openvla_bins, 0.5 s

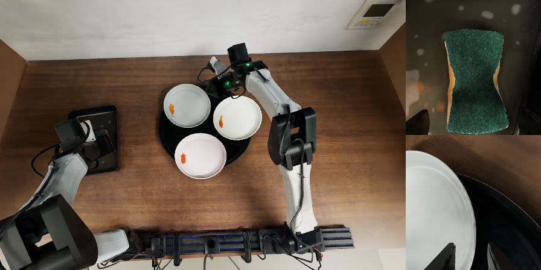R 27 -174 849, -60 8 80, 69 -46 56, 26. L -366 42 775, -20 -7 98, 90 -41 15, 69. Camera 794, 0 -36 -93

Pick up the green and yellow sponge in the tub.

116 133 146 128 129 128 69 124 127 146 128 128 128 186
